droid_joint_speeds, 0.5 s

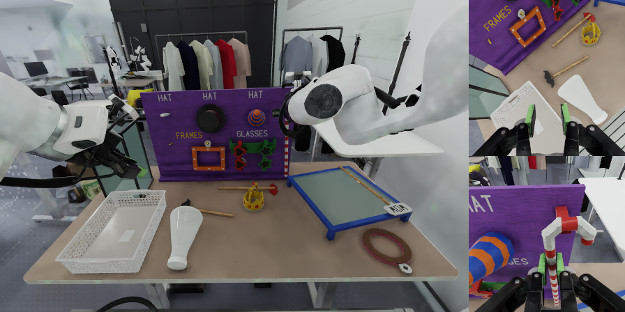R joints -17 -5 34 -119 -100 164 108, 662 -195 324, 94 -2 -35, 0 -100 6, 12. L joints -35 -62 8 -164 21 144 4, 363 242 293, 62 -24 -74, -60 -76 -26, 36. Camera -74 -17 558, 88 2 -48, 1 -100 -4

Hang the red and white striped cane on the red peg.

[0.01, 0.16, 0.00, 0.14, -0.04, -0.05, -0.07, 1.00, 0.00, 0.00, 0.00, 0.00, 0.00, 0.00, 0.00, 0.56]
